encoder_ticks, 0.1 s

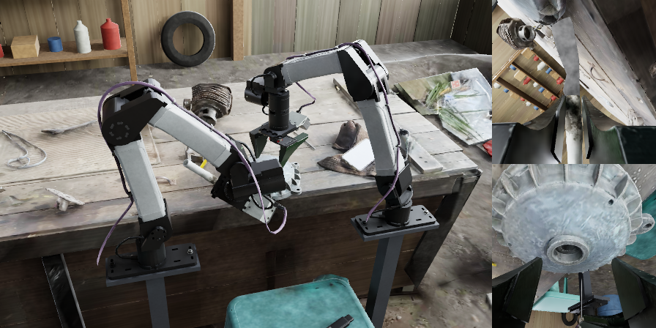R joints 38 115 90 -68 0 97, 273 -54 82, -3 -3 -100, -86 -51 4, 87. L joints -91 80 37 -40 -51 43, 144 115 108, 78 -10 -62, -44 61 -66, 19. Camera -842 307 812, 82 -21 -54, -25 -97 1
2475,3351,3076,1272,2051,3154,87,1009,2956,2474,1596,1463,2542,19

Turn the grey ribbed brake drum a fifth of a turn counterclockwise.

2473,3352,3080,1289,2050,3151,87,1007,2944,2461,1612,1419,2548,0
